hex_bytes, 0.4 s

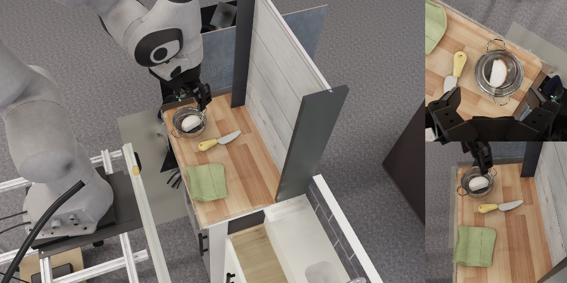R -68 818 700, 1 100 0, -73 1 68, 85. Camera 947, 0 82 57, 100 1 0

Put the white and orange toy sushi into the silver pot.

7FF806801800800800000
